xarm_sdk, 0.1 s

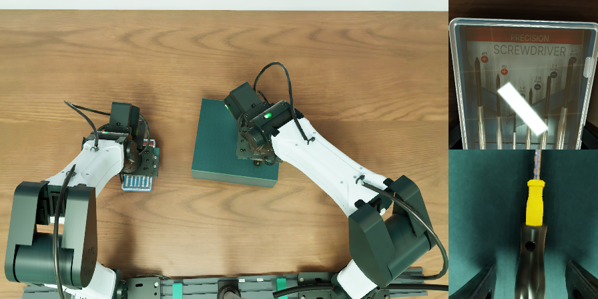R 309 -74 96, 14 -2 -99, -13 -99 1, 48. L 299 215 15, 13 -1 -99, -5 -100 1, 70. Camera 44 40 912, 31 -4 -95, -3 -100 3
right.set_servo_cartesian([309.1, -74.3, 95.9, 179.7, -8.0, -7.3])
right.set_gripper_position(411)
left.set_servo_cartesian([299.3, 215.1, 15.4, 179.5, -7.7, -2.6])
left.set_gripper_position(599)

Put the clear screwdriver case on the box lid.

right.set_servo_cartesian([310.0, -73.1, 97.8, 180.1, -8.1, -7.3])
right.set_gripper_position(413)
left.set_servo_cartesian([299.3, 215.2, 15.5, 179.5, -7.7, -2.6])
left.set_gripper_position(249)
